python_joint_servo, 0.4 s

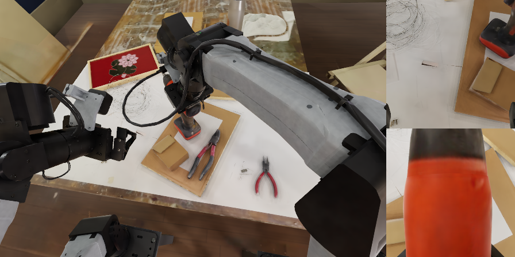R joints 43 116 109 -57 0 0, 361 103 180, 32 30 -90, 68 -73 0, 46. L joints 16 45 48 -54 15 18, 227 249 207, 66 -9 -75, -13 -99 1, 98. Camera 48 0 568, 50 14 -85, 16 -98 -7
right.servo_j([0.745, 2.019, 1.897, -0.995, -0.004, -0.003])
right.gripper.move(0.046)
left.servo_j([0.280, 0.786, 0.836, -0.941, 0.268, 0.308])
left.gripper.move(0.098)

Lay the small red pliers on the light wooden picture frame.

right.servo_j([0.744, 2.012, 1.859, -0.972, 0.000, -0.006])
right.gripper.move(0.088)
